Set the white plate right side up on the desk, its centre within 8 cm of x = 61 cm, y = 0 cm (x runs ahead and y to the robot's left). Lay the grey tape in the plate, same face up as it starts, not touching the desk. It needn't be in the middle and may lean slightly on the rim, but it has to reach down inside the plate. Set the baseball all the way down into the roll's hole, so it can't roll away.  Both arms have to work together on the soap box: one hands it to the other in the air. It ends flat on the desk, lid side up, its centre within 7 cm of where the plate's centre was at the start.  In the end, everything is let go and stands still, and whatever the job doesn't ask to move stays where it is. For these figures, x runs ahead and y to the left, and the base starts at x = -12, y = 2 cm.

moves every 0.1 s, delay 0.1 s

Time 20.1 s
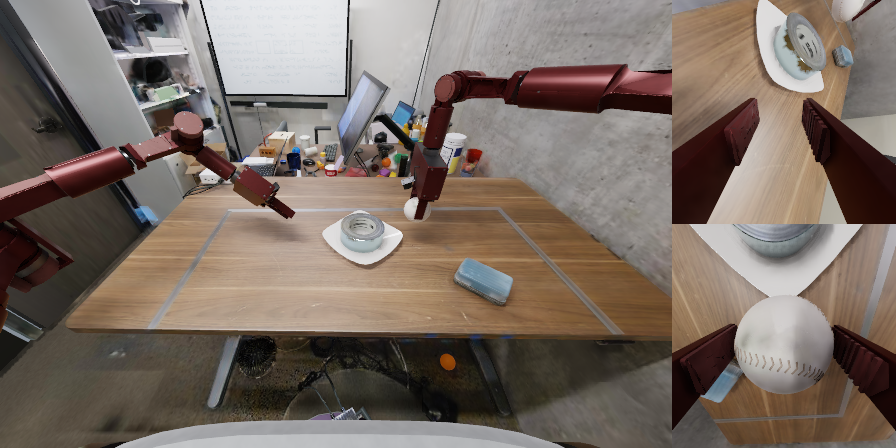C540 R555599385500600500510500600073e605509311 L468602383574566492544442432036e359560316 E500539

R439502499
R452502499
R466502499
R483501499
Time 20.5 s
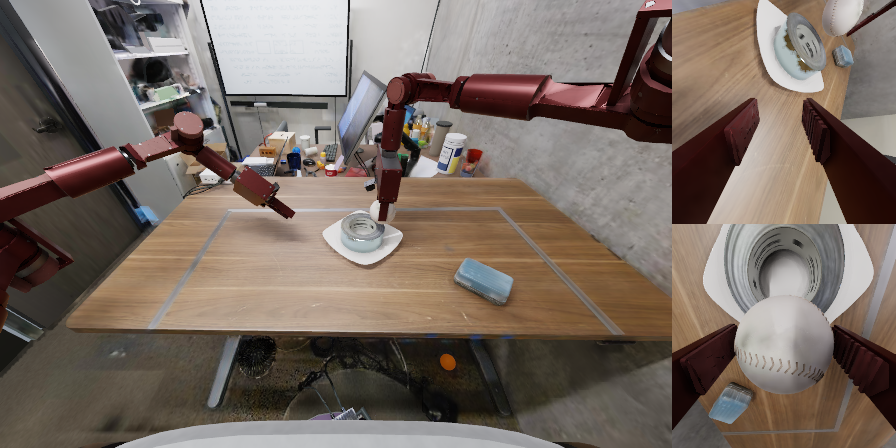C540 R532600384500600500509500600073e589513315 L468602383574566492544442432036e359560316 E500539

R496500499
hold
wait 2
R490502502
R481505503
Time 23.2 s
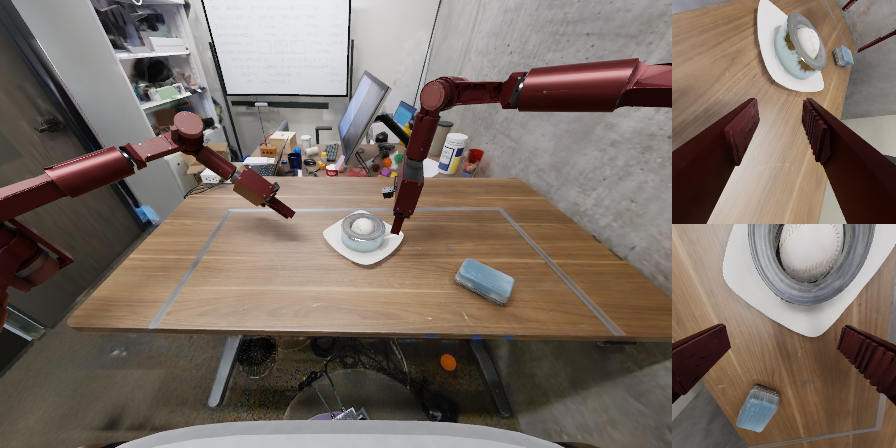C540 R545599370492600504528499596091e613504305 L468602383574566492544442432036e359560316 E500539

R550498472502511505500
R551499471502511505500
R550499471502511505500
R550498471502511505500
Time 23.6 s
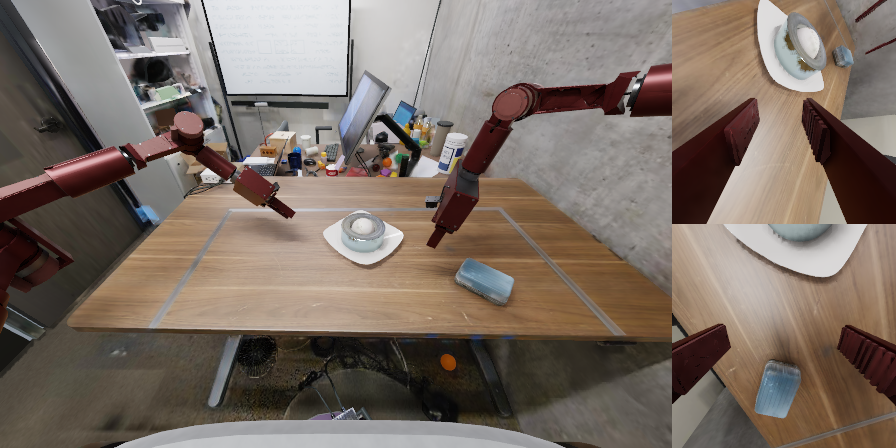C540 R566599358486599508544499590091e637499289 L468602383574566492544442432036e359560316 E500539

R550498471502511505500
R549500471502512505500
R549502471502512505500
R548509473502507503500
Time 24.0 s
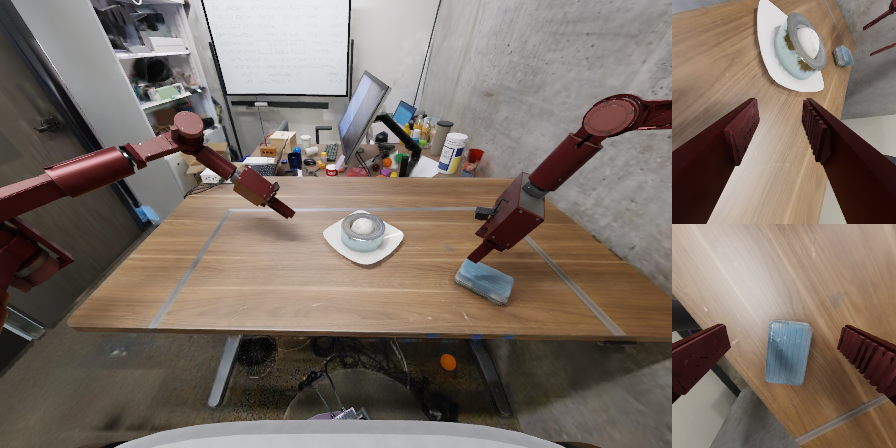C540 R587599345481597514559500581091e657500268 L468602383574566492544442432036e359560316 E500539

R545516474
R533515480
R522512487
R511506494
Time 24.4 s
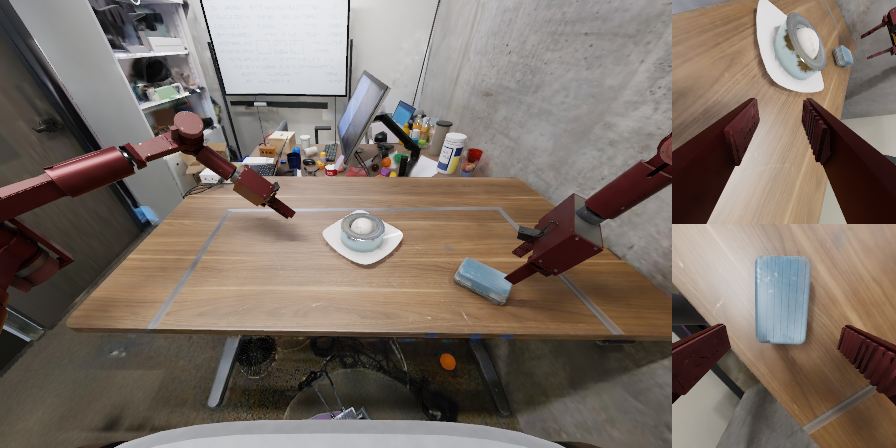C540 R604605335480597516563500578091e670508253 L468602383574566492544442432036e359560316 E500539

R502501499
hold
hold
R496510500500501500500
R492519499500503500500
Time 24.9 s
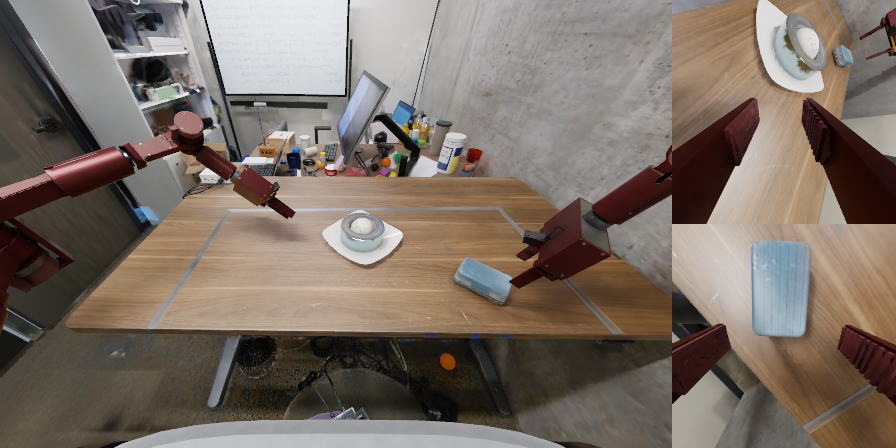C540 R605607334479596516563500577091e671509251 L468602383574566492544442432036e359560316 E500539

R492523500
R493526502
R494526503
R495526504
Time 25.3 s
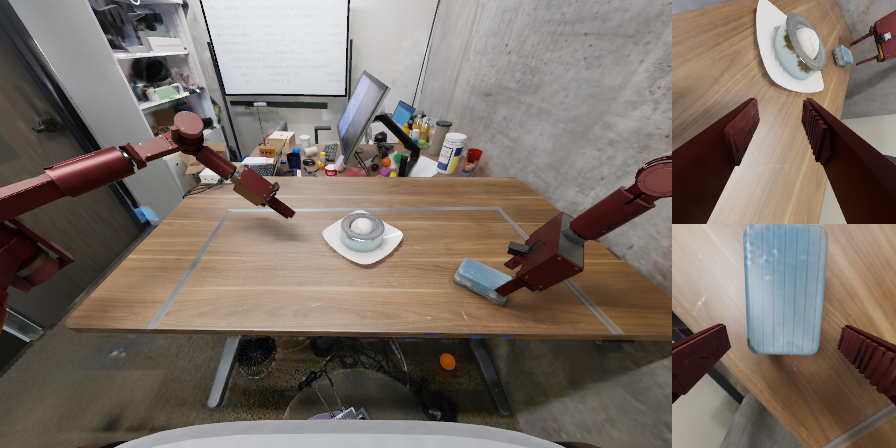C540 R602616335480596517565500576091e670509257 L468602383574566492544442432036e359560316 E500539

R496523503
R496520502
R497512501499501500472
R499504500499501500472
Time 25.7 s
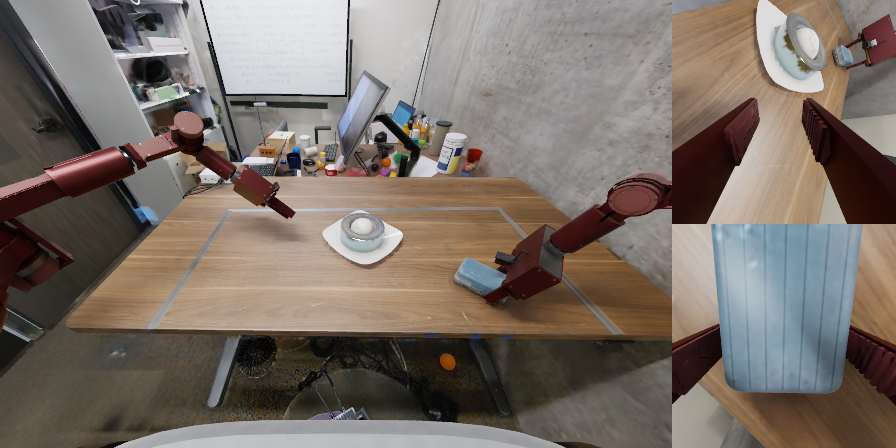C540 R600625336480597517565500576084e668510263 L468602383574566492544442432036e359560316 E500539

R500501500500500500487
R500501500500500500487
R500500500500500500487
hold
R498488500500498500490 L505498496503503501540
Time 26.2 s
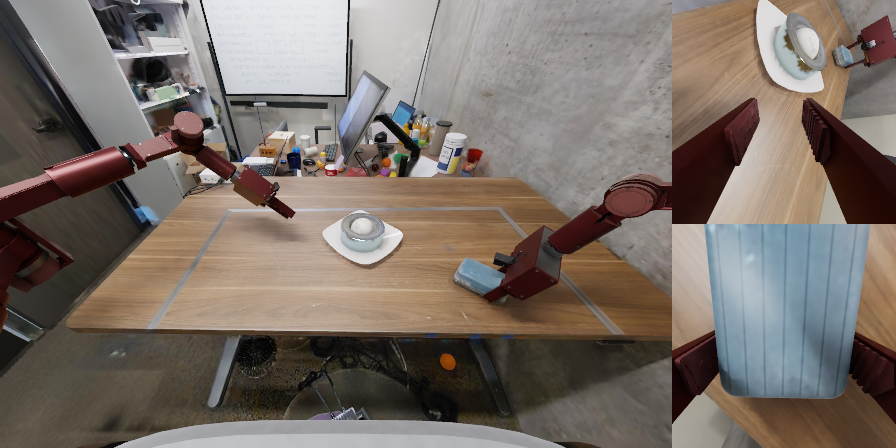C540 R600626336480597516565501576077e668509263 L468602383574566492544442432036e359559316 E500539

R496476501500496500490 L510497491505506501540
R488463502500494500490 L517494485508509500532
R481454502500491500490 L523492480510512500516
R466463503501490500490 L526491477511514501500
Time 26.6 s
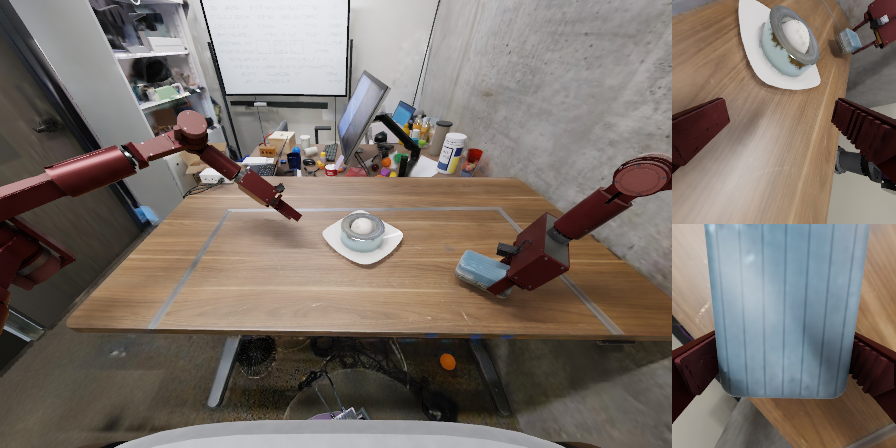C540 R597615336479597514560501580077e666507262 L473601378573568490537449422089e360559316 E500539

R453475503501490500490 L528491475513515501500
R447488503500490500490 L529490474513516500500
R445497504500491500490 L528491475513516501500
R445501503500491500490 L529491475513515501500
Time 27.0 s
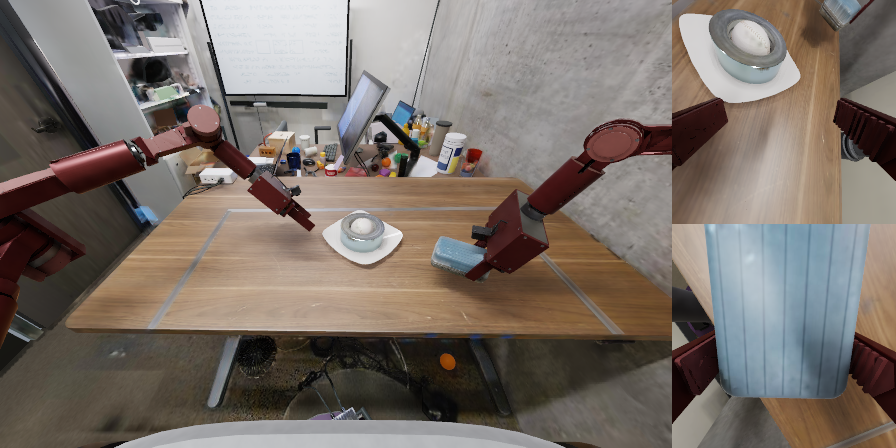C540 R577605338477597512547500588077e657501271 L485597368570570487517466408091e365556319 E500539

R445501503500491500490 L529490475512515501500
R444501503500491499490 L528490475512515501500
R444500504500491499490 L529490475513515500500
R445501503499491500490 L526491477512514500500
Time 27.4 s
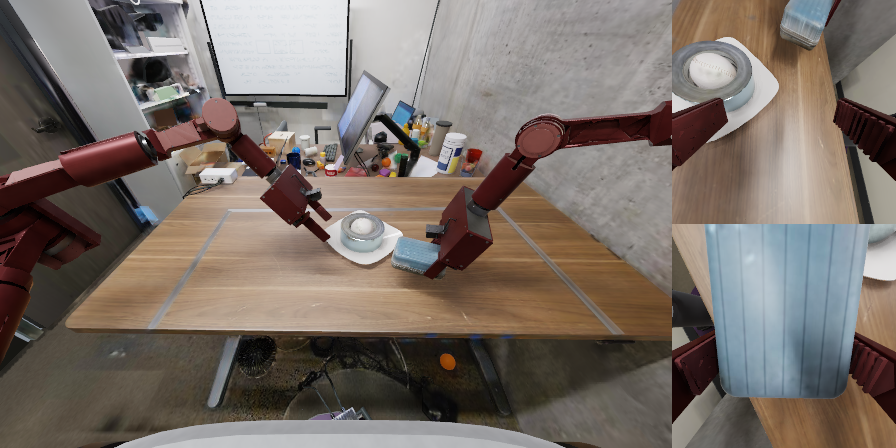C540 R553605340476597509535500594077e641498285 L497593357566574485495485401091e371552321 E500539

R447501503499491500490 L523493479510513501500
R460501502500494500490 L517495485508509501500
R472501501500496500490 L512496490505506501500
R486500500 L506498495502503500500
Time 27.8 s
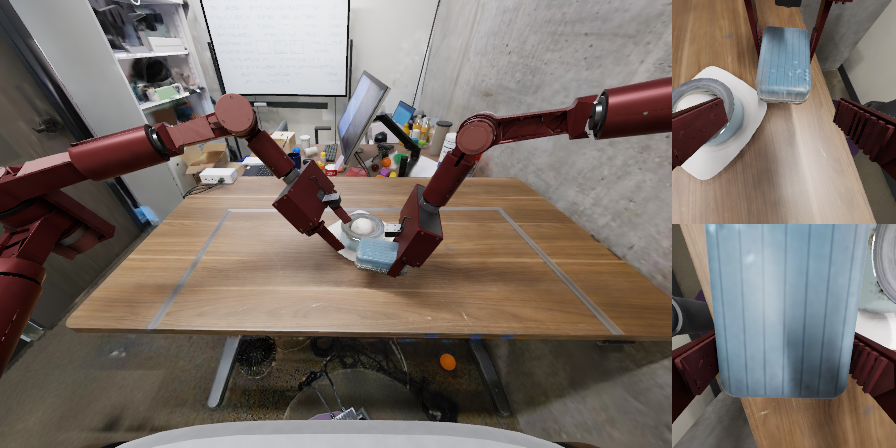C540 R533605341475597506524500597077e626498296 L506590349563576484478498402091e377549323 E500539

R497500500 L502499499
hold
hold
L506507499500501500500
L512515499500503500500
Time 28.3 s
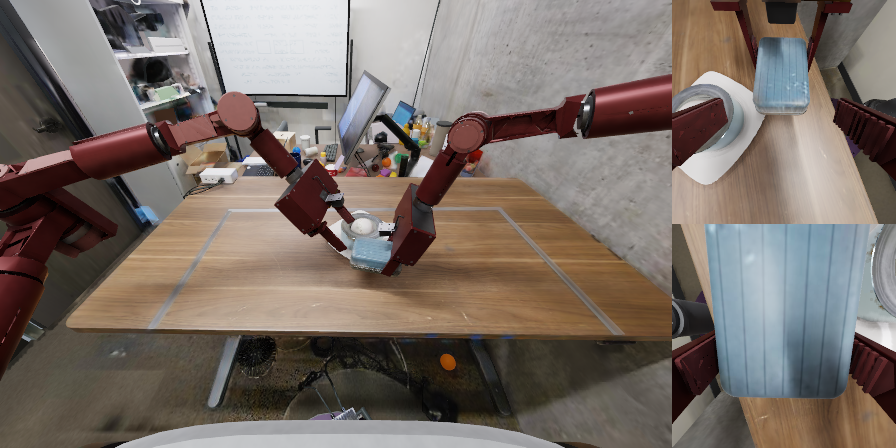C540 R531605342475597505524501597077e624499297 L508590348563576484476499403091e379549324 E500539

L515518498
L516519496
L515519495
L515519495
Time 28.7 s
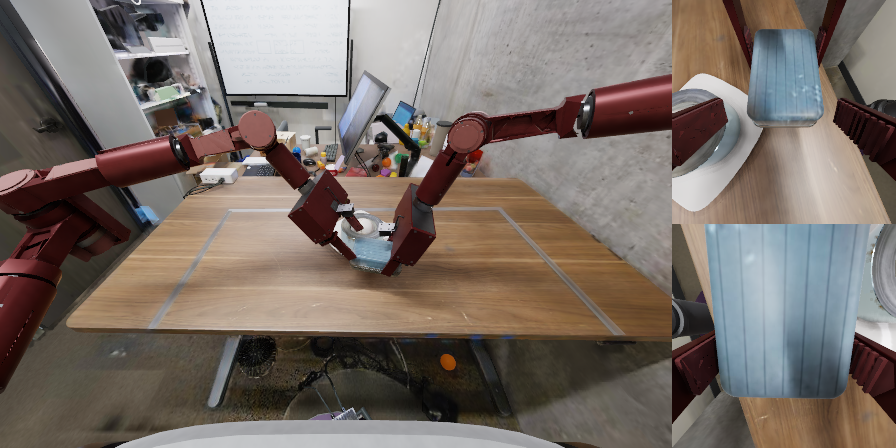C540 R531605342475597506524501597077e624499297 L514597347562576483474500403091e384552325 E500539

L514516496
L512514497
L507508498500500500473
L502503499500500500473
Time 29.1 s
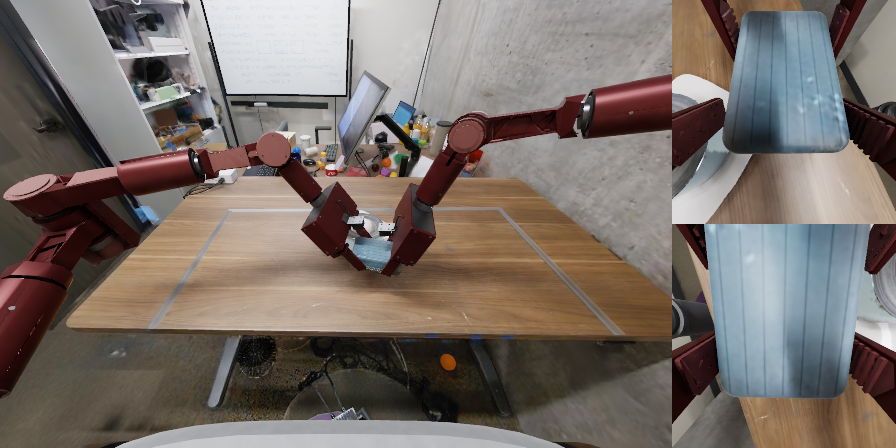C540 R531605342475597506524501597077e624499297 L519604346562576483474500403084e387554327 E500539

L501501500500500500487
L501500500500500500488
L500500500501500500488
hold
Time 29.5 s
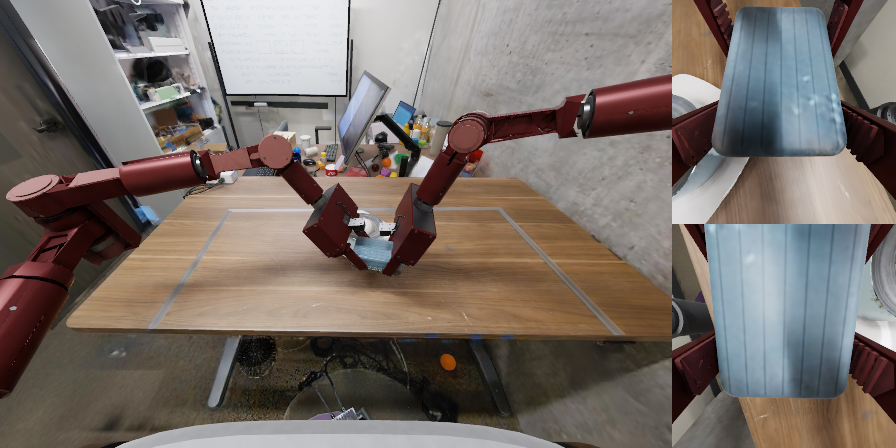C540 R532605342475597506524501597077e624499297 L519604345562576483474499403077e388554327 E500539

hold
hold
R500500499500500500515
R500500500500500500515
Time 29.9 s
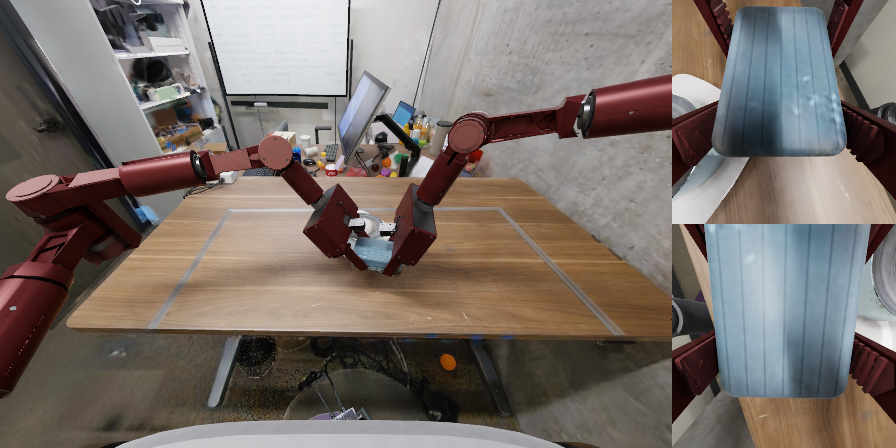C540 R532605342475597505524501597082e624499297 L519605345562577483474500403077e387554327 E500539

R500500500500500500505
hold
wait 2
R508489498 L487500504499499500490
R516479497 L474500507500498500490
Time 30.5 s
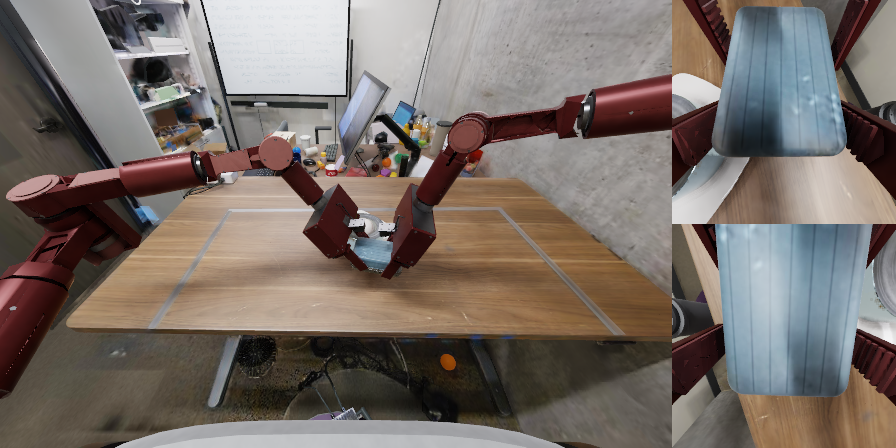C540 R532605341475597505523501597091e626498296 L518605345562577483474500403077e386555326 E500539

R528468494 L458500511500496500490
R536460492 L446500513500495500490
R541461491 L442501515500494500490
R544464491 L441501514500494500490
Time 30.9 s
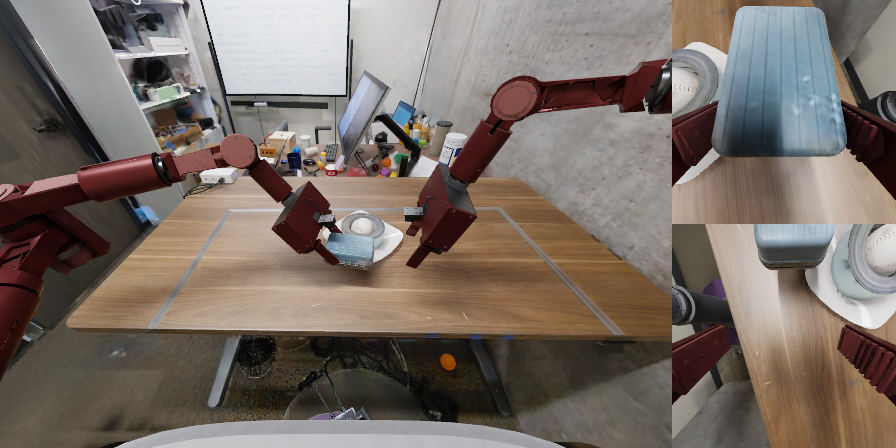C540 R544591338475597505523501597091e636496286 L500605350563577487480500402077e371556321 E500539

R534473493 L441502513500494500490
R524481495 L441502512500494500490
R512491497 L441502512500494500490
R502498500 L441502512500494500490
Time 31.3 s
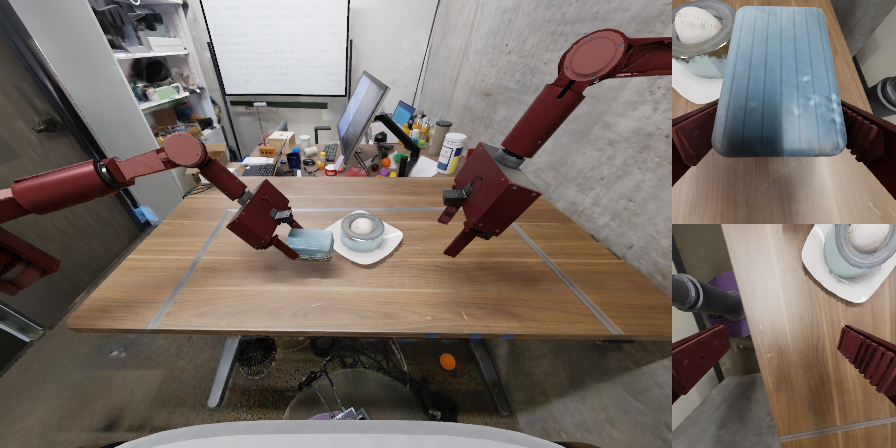C540 R557580335475597505523501597091e646495276 L474606356564577493488500401077e352560311 E500539

L442502512500495500490
L441502512500495500490
L441502512500494500490
L442502511500494500490
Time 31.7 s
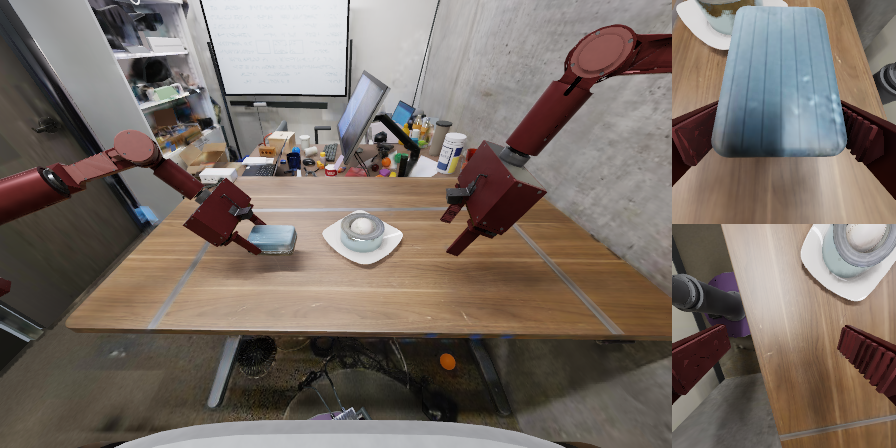C540 R558580336475597505524501597091e647496275 L449607361564577498496501400077e339563299 E500539

L441502511499494500490
L441502512499494500490
L449516510500495500490
L456529508500495500490
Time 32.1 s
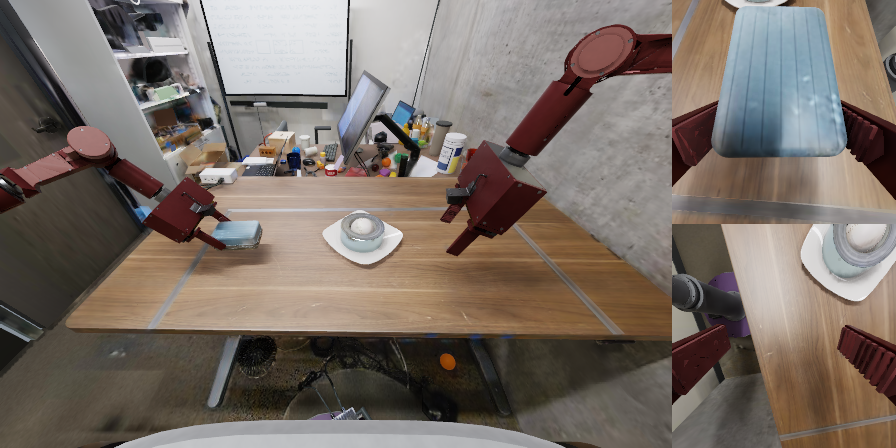C540 R558580336475597505524501597091e647496276 L424608366564577503504500400077e330565288 E500539

L475536504
L494537501
L500527499
L500518499
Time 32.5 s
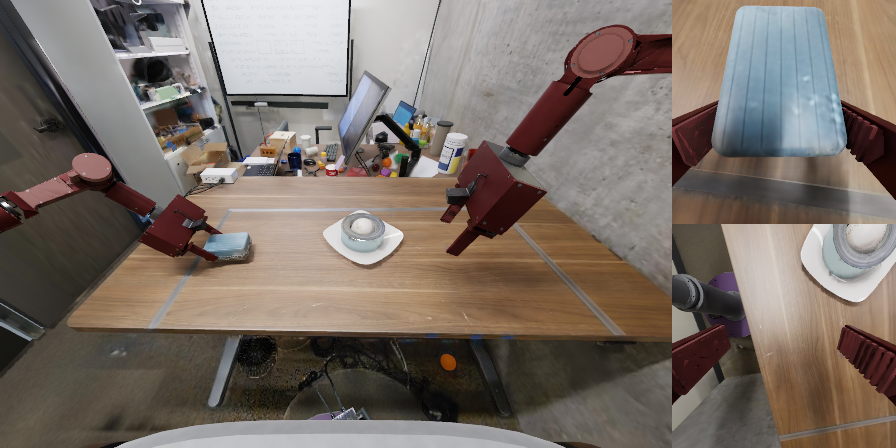C540 R558580336475597505524501597091e647496276 L415623368564577505508500400077e327570283 E500539

L500509500500501500516
L500503500500501500516
L500501500500500500505
hold
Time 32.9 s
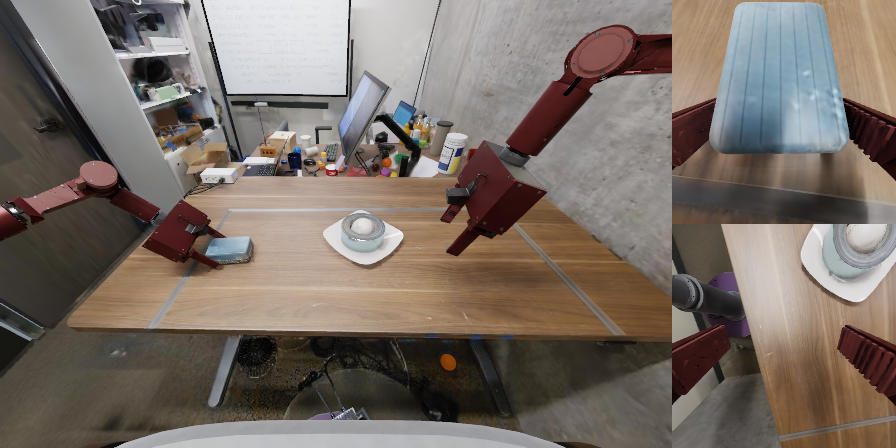C540 R558580336475597505524501597091e647496276 L415626368564577505508500400092e327571283 E500539

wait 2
L492491499
L484482499
L477468498
L471457498
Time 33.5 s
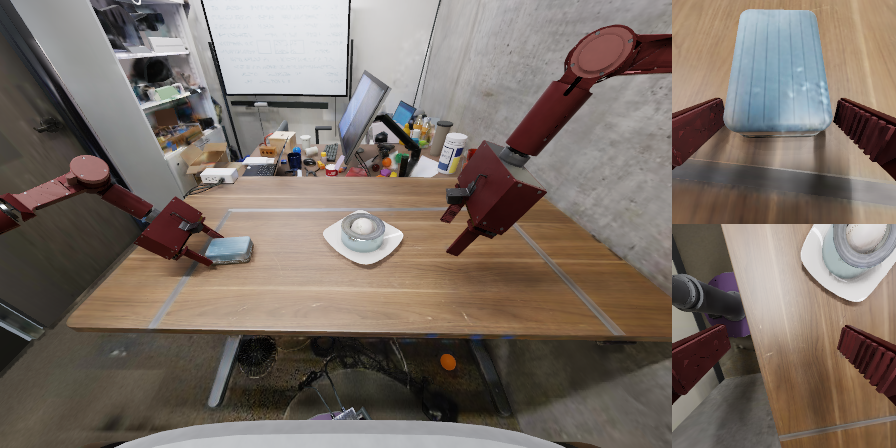C540 R558580336475597505524501597091e647496276 L411621367564577504507499400092e326569282 E500539

L475451499
L481450499
L487461499
L492472500
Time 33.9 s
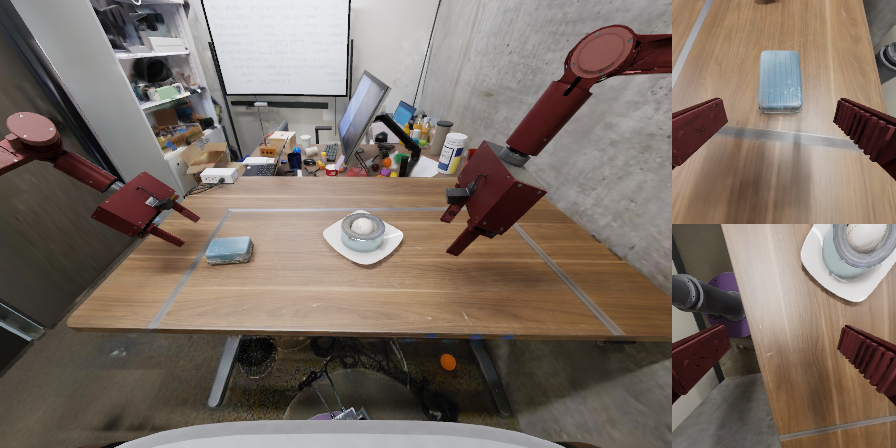C540 R558580336475597505524501597091e647496276 L401601367564577504507500400092e325564280 E500539

L496486500
L499497500
hold
hold
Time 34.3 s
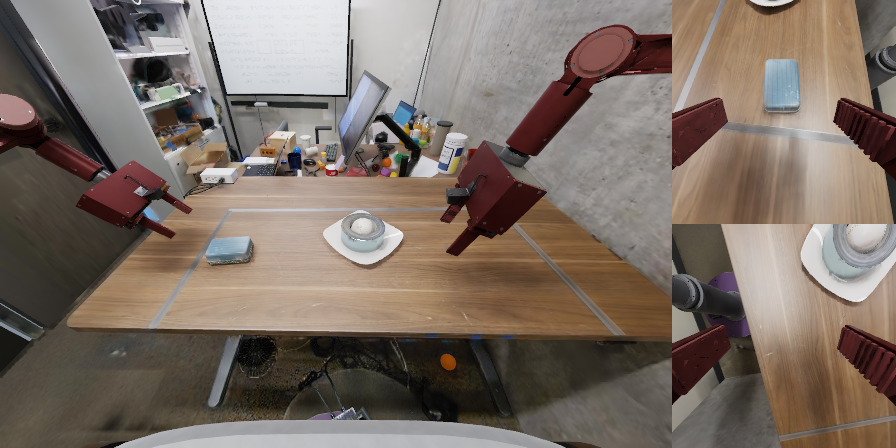C540 R558580336475597505524501597091e647496276 L399596367564577505508500400092e325562280 E500539

hold
hold
hold
hold
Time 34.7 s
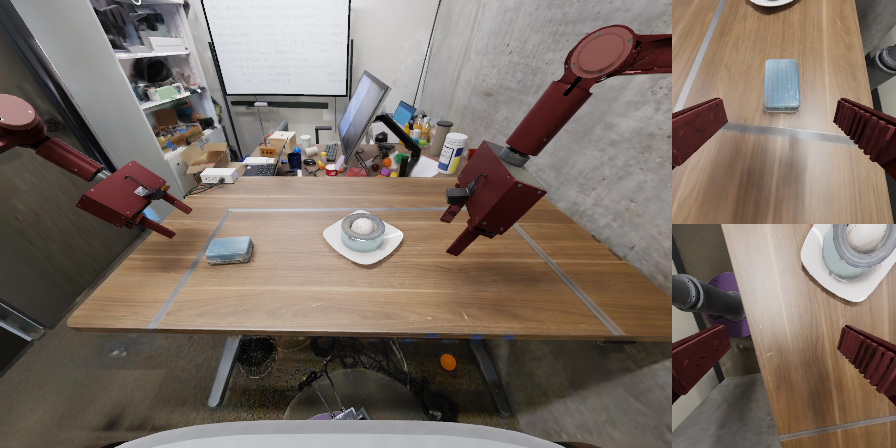C540 R558580336475597505524501597091e647496276 L399596367564577505508500400092e325562280 E500539

hold
hold
hold
hold
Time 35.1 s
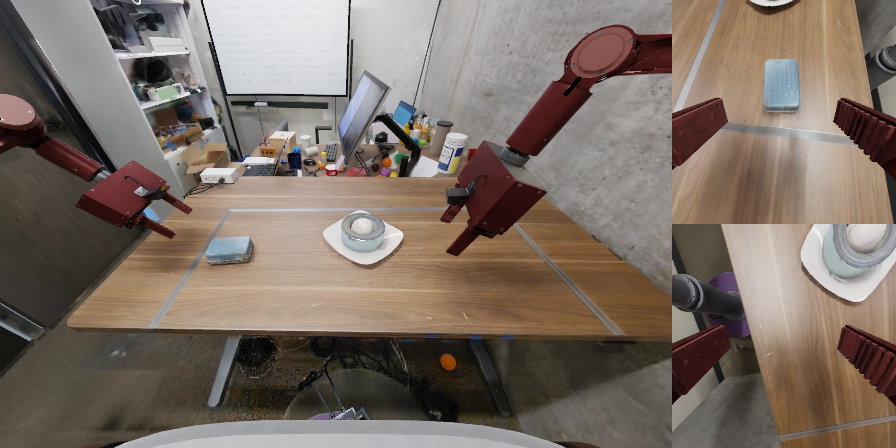C540 R558580336475597505524501597091e647496276 L399596367564577505508500400092e325562280 E500539

hold
hold
hold
hold
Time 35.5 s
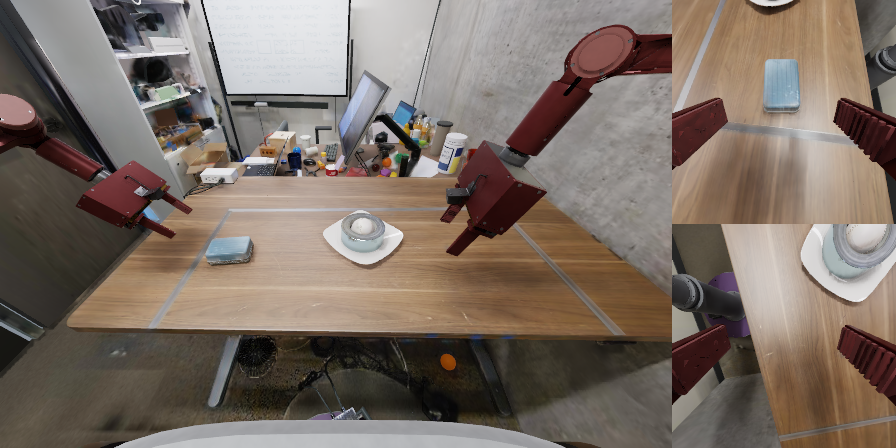C540 R558580336475597505524501597091e647496276 L399596367564577505508500400092e325562280 E500539

done
